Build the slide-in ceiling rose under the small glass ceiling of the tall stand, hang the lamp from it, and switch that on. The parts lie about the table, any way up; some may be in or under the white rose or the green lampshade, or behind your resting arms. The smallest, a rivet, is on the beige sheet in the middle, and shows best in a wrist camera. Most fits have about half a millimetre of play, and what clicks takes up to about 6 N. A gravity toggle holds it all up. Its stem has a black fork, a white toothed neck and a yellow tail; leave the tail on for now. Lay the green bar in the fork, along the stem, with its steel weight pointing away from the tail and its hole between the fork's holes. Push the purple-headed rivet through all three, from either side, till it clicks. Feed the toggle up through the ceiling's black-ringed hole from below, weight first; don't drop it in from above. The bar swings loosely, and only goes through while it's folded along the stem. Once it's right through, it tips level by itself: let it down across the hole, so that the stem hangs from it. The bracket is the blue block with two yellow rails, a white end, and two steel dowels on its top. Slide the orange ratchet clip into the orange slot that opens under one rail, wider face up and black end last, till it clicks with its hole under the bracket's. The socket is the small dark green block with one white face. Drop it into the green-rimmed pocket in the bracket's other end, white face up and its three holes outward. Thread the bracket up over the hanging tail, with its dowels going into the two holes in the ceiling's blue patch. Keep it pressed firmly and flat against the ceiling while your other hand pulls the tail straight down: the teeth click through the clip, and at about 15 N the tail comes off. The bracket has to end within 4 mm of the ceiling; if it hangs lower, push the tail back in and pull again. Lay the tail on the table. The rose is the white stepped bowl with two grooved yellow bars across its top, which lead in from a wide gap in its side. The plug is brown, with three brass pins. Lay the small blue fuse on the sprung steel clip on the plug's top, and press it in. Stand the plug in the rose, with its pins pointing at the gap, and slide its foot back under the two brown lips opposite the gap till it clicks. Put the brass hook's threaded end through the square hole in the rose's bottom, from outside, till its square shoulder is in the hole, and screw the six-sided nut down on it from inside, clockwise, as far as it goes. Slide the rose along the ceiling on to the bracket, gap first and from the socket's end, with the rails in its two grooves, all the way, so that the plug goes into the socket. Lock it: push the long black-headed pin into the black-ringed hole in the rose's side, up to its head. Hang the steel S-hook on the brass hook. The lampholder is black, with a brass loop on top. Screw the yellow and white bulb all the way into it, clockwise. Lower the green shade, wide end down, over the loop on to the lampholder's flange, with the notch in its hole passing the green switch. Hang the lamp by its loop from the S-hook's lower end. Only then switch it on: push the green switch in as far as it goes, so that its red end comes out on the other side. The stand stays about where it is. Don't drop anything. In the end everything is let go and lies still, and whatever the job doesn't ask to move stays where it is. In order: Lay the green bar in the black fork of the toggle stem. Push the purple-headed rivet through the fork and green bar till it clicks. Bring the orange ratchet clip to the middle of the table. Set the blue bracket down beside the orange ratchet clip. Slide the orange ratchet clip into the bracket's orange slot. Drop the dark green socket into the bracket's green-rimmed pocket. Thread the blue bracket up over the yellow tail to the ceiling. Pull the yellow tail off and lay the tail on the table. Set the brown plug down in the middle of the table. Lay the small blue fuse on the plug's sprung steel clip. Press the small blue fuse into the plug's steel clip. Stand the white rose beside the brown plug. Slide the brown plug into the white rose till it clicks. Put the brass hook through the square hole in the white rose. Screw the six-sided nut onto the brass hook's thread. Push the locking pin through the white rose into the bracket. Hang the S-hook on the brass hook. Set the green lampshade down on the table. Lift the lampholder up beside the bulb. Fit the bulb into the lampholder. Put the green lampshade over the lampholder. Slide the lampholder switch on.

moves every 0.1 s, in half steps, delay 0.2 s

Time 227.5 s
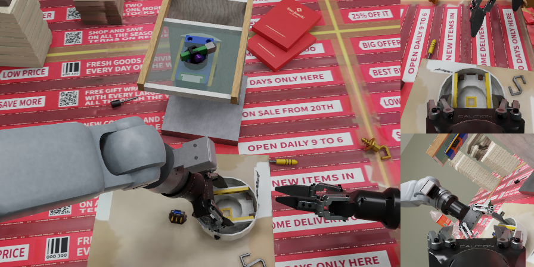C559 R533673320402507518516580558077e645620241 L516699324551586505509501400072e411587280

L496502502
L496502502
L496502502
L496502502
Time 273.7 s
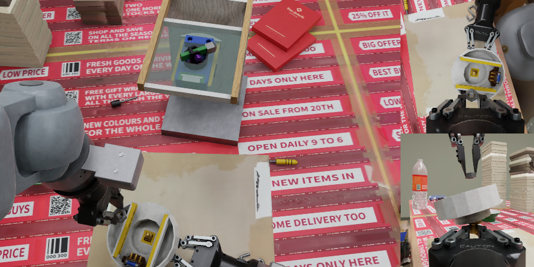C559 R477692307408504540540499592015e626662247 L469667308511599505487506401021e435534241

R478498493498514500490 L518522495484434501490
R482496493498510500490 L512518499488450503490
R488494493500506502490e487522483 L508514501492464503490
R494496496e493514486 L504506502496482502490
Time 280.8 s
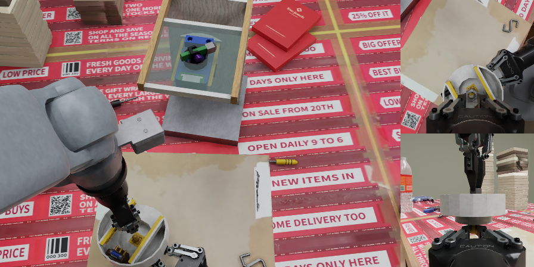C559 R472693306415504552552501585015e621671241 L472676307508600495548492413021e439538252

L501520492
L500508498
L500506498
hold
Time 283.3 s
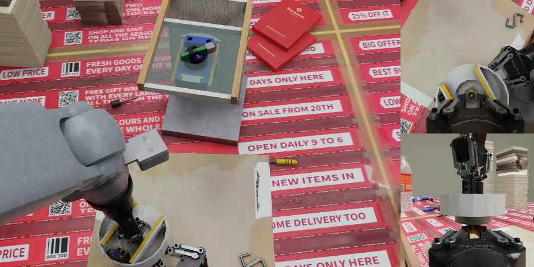C559 R472693306415505552552501585015e621671241 L473686306508599494548491413021e439542258

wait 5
L500502500502536498500
L500502500506570496500
L502504500506580496500
L502504500506580496500e443524506
L502504500506580494500e431530508
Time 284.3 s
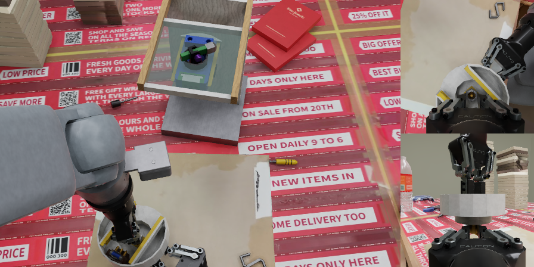C559 R472693306415505552552501585015e621671241 L473686306507600494509494401021e436543259

L504502500507580492500
L502502500508580495500
L502502500508580495500e466518502
L502502498506580494500e456524503
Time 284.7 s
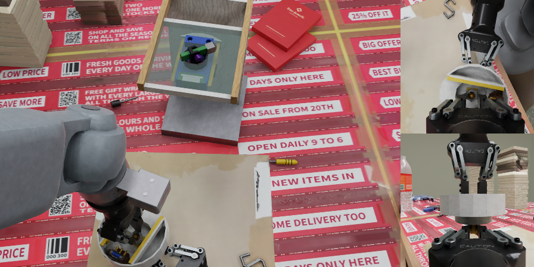C559 R472693306415505552552501585015e621671241 L473686305507600495450499413021e428546259

L502502498506580494500
L502502498506580494500
L502504498506580494500
L502504498506580494500
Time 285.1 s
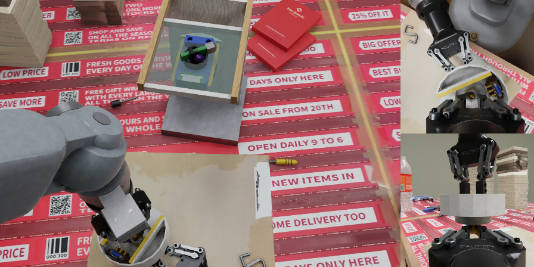C559 R472693306415504552552501585015e621671241 L473686305508600497410506457021e422550260

L502504498506580494500e444542504
L502504498506580494500e435552506
L502504498506580494500
L502502498506580494500
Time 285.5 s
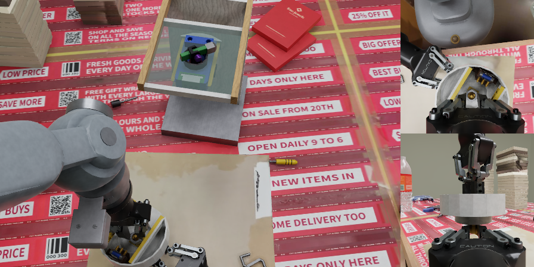C559 R472693306415504552552501585015e621671241 L472686304509600497401509510021e416554260

L502502498506580494500
R496496496 L496500496506588496500e556454496
R496498494 L496502494506590496500e508496501
R496498496 L498502496506592496500
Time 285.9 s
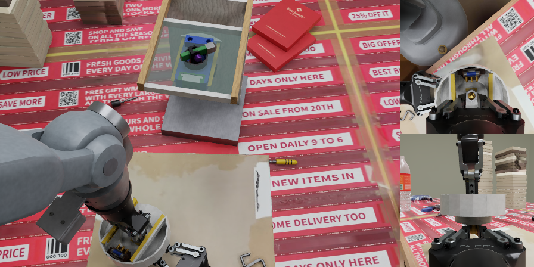C559 R472693307415505552552501585015e621671241 L472687305510599497426509567021e416554260

L500502498506590494500
L502504498506588494500e522486501
L502502498506584494500e536478500
L502502498506582496500
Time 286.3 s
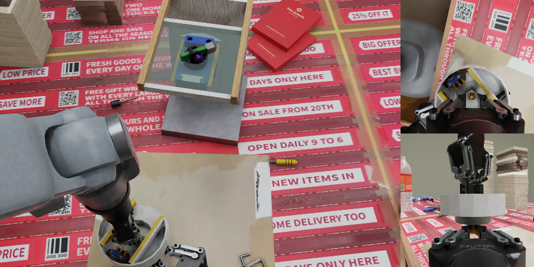C559 R472693306415505552552501585015e621671241 L471687305511599496482506598021e417553260

L502502498506580494500
L504502498504546496500
L504502498500512498500
hold
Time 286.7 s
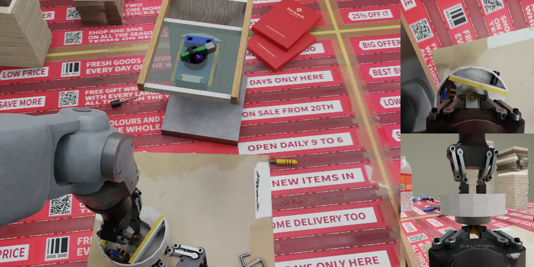C559 R472693306415505552552501585015e621671241 L471687305510599495532502595021e421551260

hold
L504502498
L504502498
L504502498
L504502498
L504502498
L504502498
L504502498
L504502498
L504502498
L504502498500522498508
L504502498502544496500
L504502498502552496500
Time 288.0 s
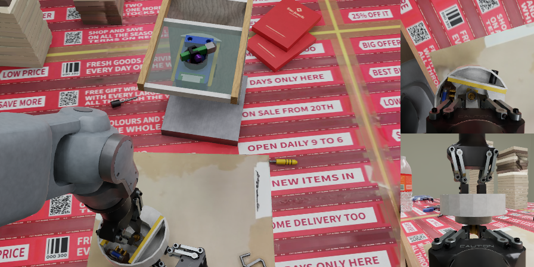C559 R472693306415504552552501585015e621671241 L471687305510599494539501592021e421551260

R502506500 L502502500504552496500
R502506500 L502502500504552498500
R502506502 L504502500504552498500
R502506502 L504502500502530498500
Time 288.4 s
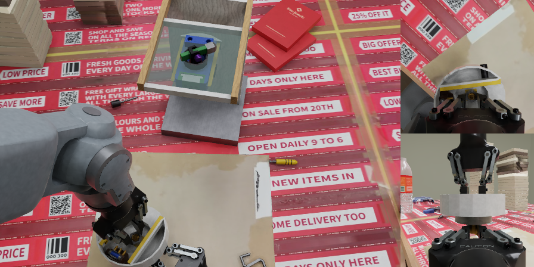C559 R472692306415504552552501585015e621671241 L471687305510599493571498570021e421551261

R502506502 L502502500500508498500
R502506502 L502502502500500498508
R502506502
R502506502
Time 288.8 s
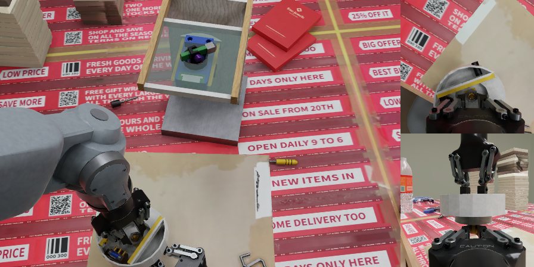C559 R472692306415504552552501586015e621671241 L471687305509599493580497560022e421552261

R502504502
R502504502
R502504502
R502504502
R502504502
R502504502
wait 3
L502500500500500500514
hold
hold
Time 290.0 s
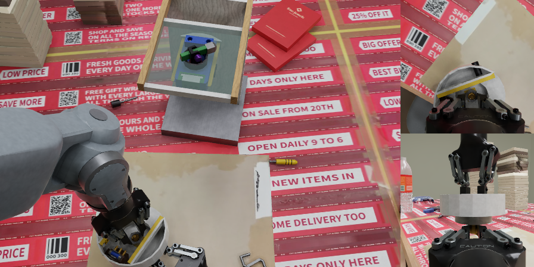C559 R472692306415504552552501586015e621671241 L472688306510599493580496560025e421552261

L496500498498500502493
L496500498498500502491
L498500498500500500493
hold
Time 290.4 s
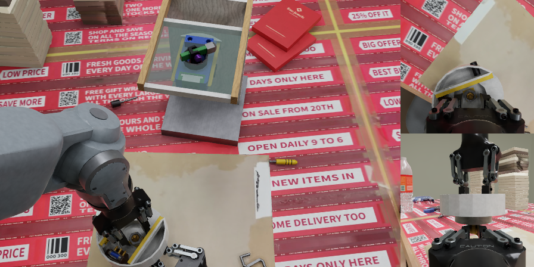C559 R472692306415504552552501586015e621671241 L472688306510599493580497560030e421552261

hold
hold
hold
hold
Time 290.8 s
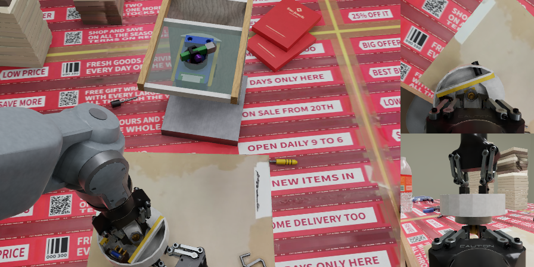C559 R472693306415504552552501585015e621671241 L472688305510599493580496560026e421552261

hold
L498480502
L496460504
L497448508
R502504498 L497448510
R502504498 L497448510
R500504498 L497448510
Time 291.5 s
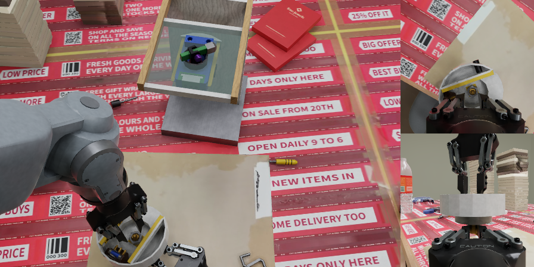C559 R472692306415504552552501585015e621671241 L470679305510599492580497560026e420549256

R500504498 L501468508
R500504498 L504488506
R500504498 L502496502
R500504498 L502496502
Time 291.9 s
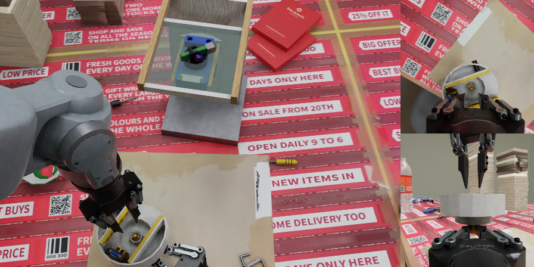C559 R472692306415504552552501585015e621671241 L470673306510599493580497560026e419547253

L502498502
L502498502
L502496502
L502496502
L502498502
L502498502
L502498502
L502498502
L502498502
L492484532502488496500
L480472559503476492500
L462468594505460486500
L453472609505450482500
L442484619503446482500
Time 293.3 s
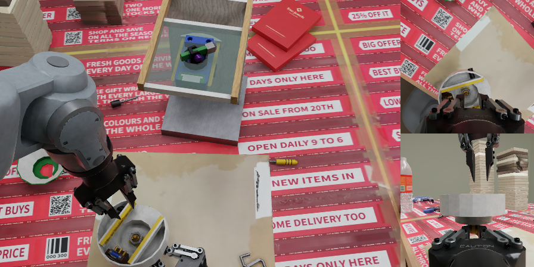C559 R472692306415504552552501585015e621671241 L468670313515599495572493569026e417548253

L440496618501446480500
L440514616499446478500
L442524617497448478500
L448540615495450478500
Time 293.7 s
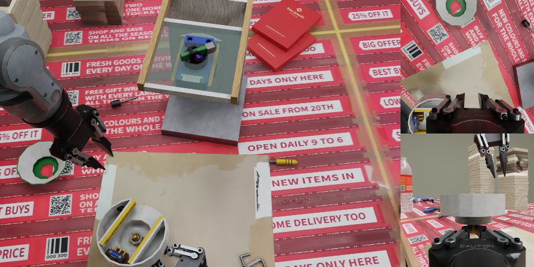C559 R472692306415504552552501585015e621671241 L457668338531595505535483592026e410557258

L453548613495452478500e480582555
L463556610494454476500e488592559
L471560610494456476500
L479566609493460478500
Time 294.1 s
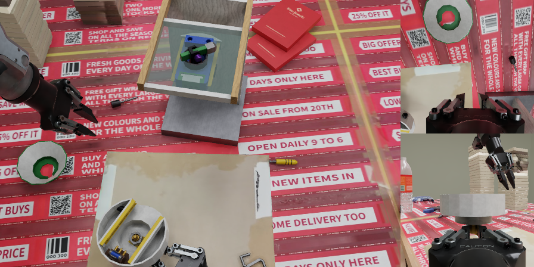C559 R472692306415504552552501585015e621671241 L450679359545588513499486599026e408573269

L487568605493464480500
L494566598493468482500
L498560592493472482500
L497542572495480488500
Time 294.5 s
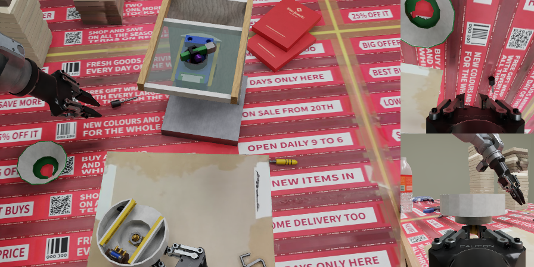C559 R472692306415504552552501585015e621671241 L448694378554582520472495596026e411594281

L495526554498486494500
L496502532502492496500
L497500512
L498496504
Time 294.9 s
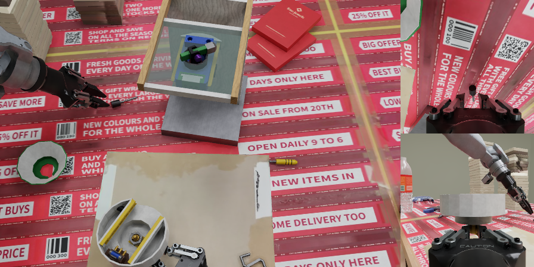C559 R472692306415504552552501585015e621671241 L448701388557579523463500593026e418608288

hold
hold
hold
L512514501500492500500
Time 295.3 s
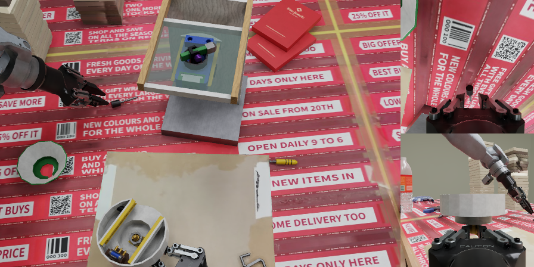C559 R472692306415504552552501585015e621671241 L448701389557578524462500592026e418609288

L520530501502484500500
L526534496500492500500
L526530496
L518518505
L508510507
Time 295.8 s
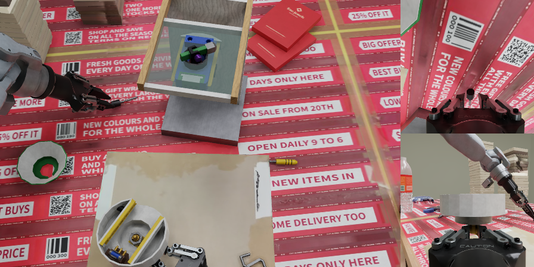C559 R472692306415504552552501585015e621671241 L451706389555578529456499590026e416608287

L502502504
hold
hold
hold
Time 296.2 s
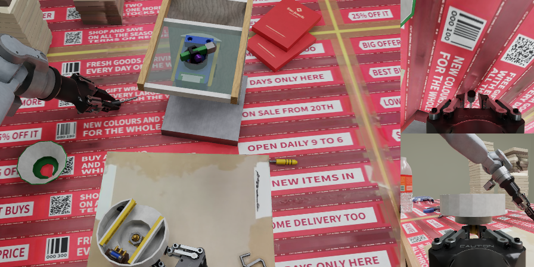C559 R472692306415504552552501585015e621671241 L453708390555578528456499590026e418610288

hold
L502500500500500500474
L502500500500500500474
L500500500500500500484
L500500500500500500486
L500500500500500500486
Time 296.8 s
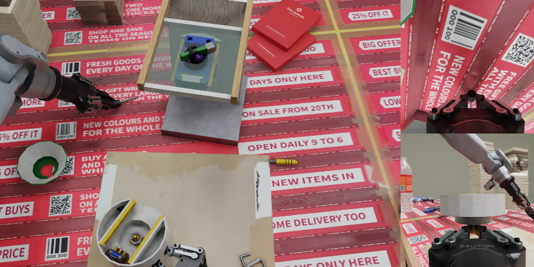C559 R472692306415504552552501585015e621671241 L453708390555578528456499590015e418609288

L500500500500500500486
L500480500
L500458500
R507486510500496500490 L503432488489474487490
R513472519500492500490 L510424471478450475490
R520454531504492502490 L517426453472442464490
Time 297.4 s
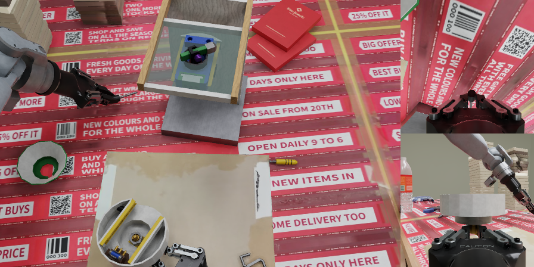C559 R472693306414505551551502586015e622670242 L453699390555577531448503586015e413604284

R518450529504492504490 L528434444469442460490
R518450531504490504490 L524442439467444456490
R518450529502490502490 L524442443469444454490
R520452531502492502490 L520450443467446452490
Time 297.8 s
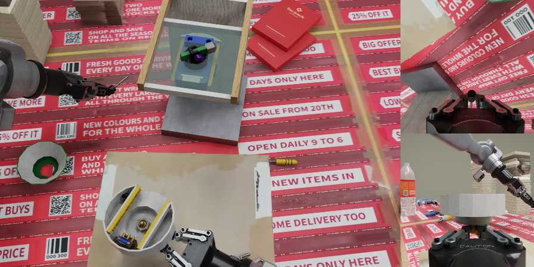C559 R475686311411503546546501589015e625665244 L455686383559570541424531556015e400595273

R520454529504490502490 L522452441465450450490
R518452529504490504490 L518458443463456448490
R522456535502492502490e508486507 L516462443463458446490
R520456533502492502490e506488504 L512468445462462443490
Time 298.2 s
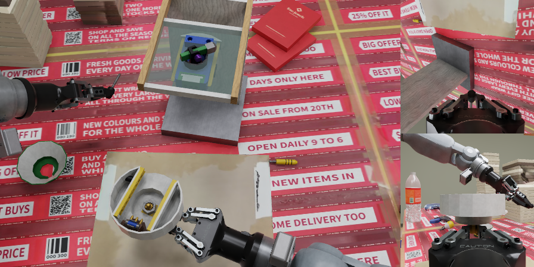C559 R480676316408501538538501592015e628660247 L458673372565557550431572507014e386595256

R522458533502492502490 L514470445460468441490
R522460531502492502490 L511474447456474439490
R520460533502492502490 L509478448454478437490
R520460531502494502490 L507482450452486439490
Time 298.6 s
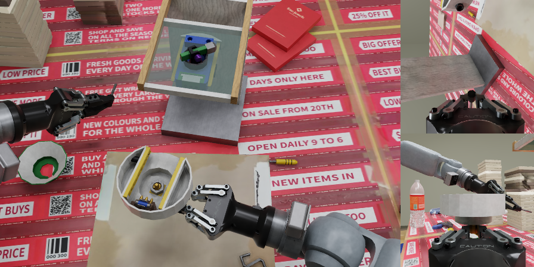C559 R483668322405499532532502595015e629657249 L461665362574542553470590469014e380598245

R520462531502494502490 L507486450452492439490
R518464527502492502490 L505486460454498443490e491536491
R518466527502494502490 L504492462453502447490e491554491
R516468527502494502490 L506482470455506451490
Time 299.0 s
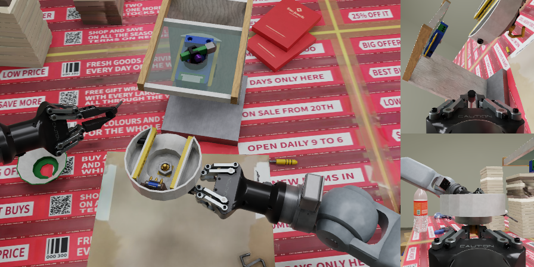C559 R486662326404498526526501596015e630654252 L463661353584526547508580441014e377601242

R514468525502494502490 L506480472455510453490
R514468525502496502490 L506480474455514455490e505550514
R515468523502496502490 L510484475455518457490
R515470521502494502490 L513482479455520457490
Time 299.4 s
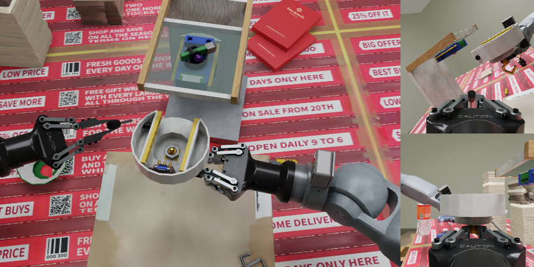C559 R489656330402497521521501598015e629652255 L465657345594505533528542414014e377613242

R515470523500494502490e491504511 L513486479454522461490e514552525
R511476521e492506507 L509492483464518472490e511550515
R509480517502498502490 L505488492475512478490
R504490506 L502492498489506489490
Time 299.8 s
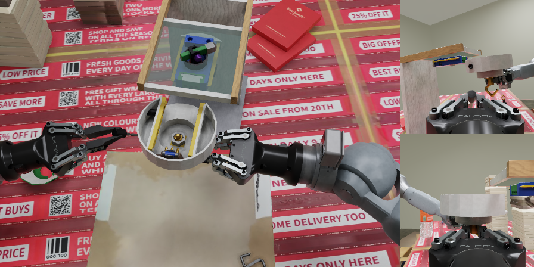C559 R491652333402496518518501598015e629652257 L468654340597489521522509403014e379620247

R502490506
R502492502
R502494502
R502494502
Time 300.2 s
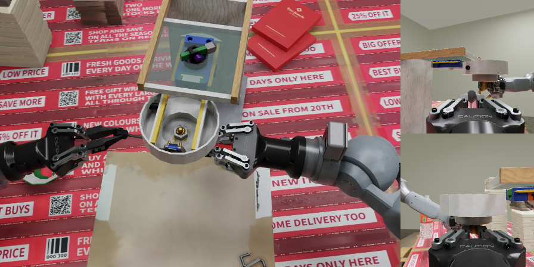C559 R492650335401496517517500599015e628652257 L469652340597483518518500402014e380623248

R502494502
R502494502
R502494502
R500496502
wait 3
R504496504
R505492508
R507490510
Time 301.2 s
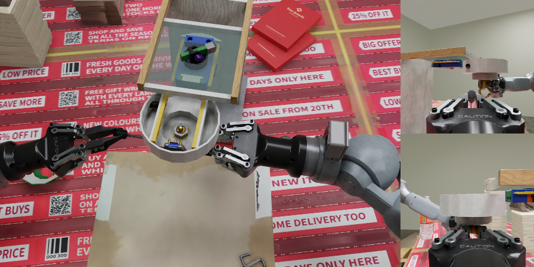C559 R492649335401495517517500599015e628652258 L469652340597483518518500402014e380624248

R507490510498498502490
R506494506
R504498506
hold
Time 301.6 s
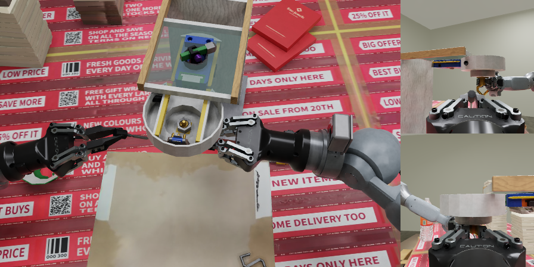C559 R494648337401494516516501599015e628652258 L469652340597483518518500402014e380624248

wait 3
R502500506
R501498510
R503498512
R501500508
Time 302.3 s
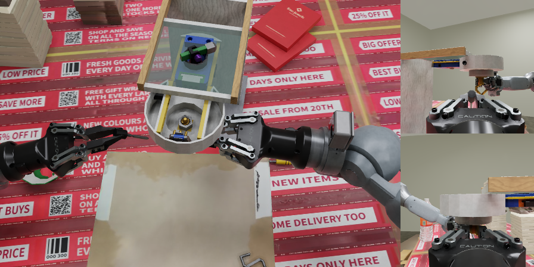C559 R494648338401494516516501599015e628652259 L469652340597483518518500402014e380624248

R501500508
R501500508
R501500508
R501500508
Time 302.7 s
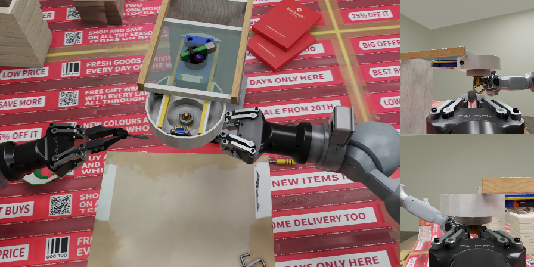C559 R494647340401494516516501599015e627652260 L469652340597483518518500402014e380624248

R502500506
hold
hold
hold
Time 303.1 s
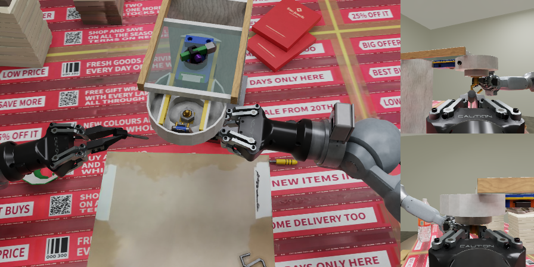C559 R495647341401494516516501599015e627652260 L469652340597483518518500402014e380624248

R501500510
R503500522
R506500528
R506500530
R506500530
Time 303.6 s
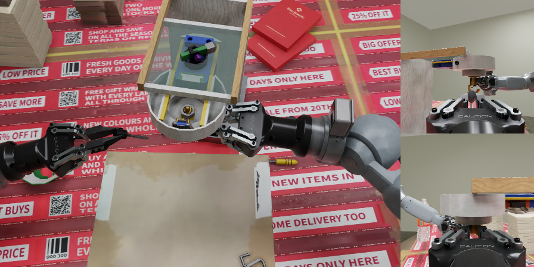C559 R495647344401494515515501599015e625653262 L469652340597483518518500402014e380624248

R506500530
R506500528
R506500528
R506500528
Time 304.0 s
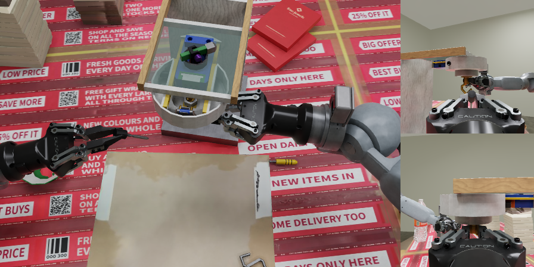C559 R496647349401494515515501599015e623653265 L469652340597483518518500402014e380624248

R506500530
R504500528
R504500526
R505500520
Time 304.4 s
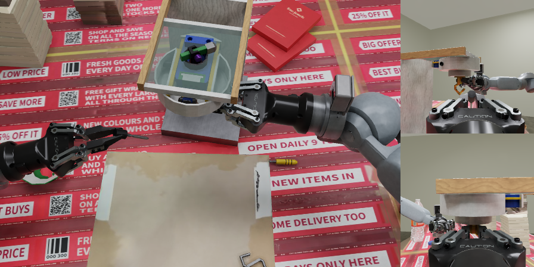C559 R497647354401494515515501599015e621653268 L469652340597483518518500402014e380624248

R503500514
R503500512e492508501
R501500512e492510503
R503500514
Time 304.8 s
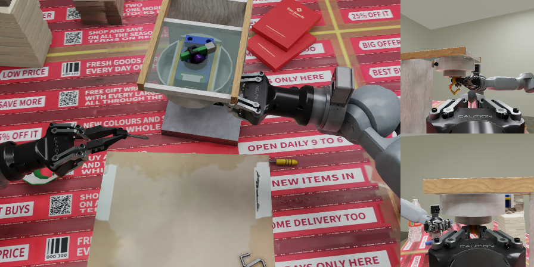C559 R498647358401495515515501599015e619654270 L469652340597483518518500402014e380624248

R503500512
R503500512
R503500512
R501500510
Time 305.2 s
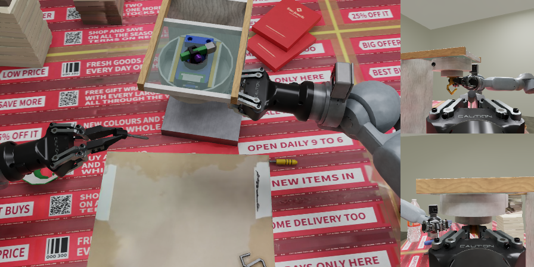C559 R498647360401494515515501599015e617654271 L469652340597483518518500402014e380624248

R503500508
R502500504
R502500500
hold
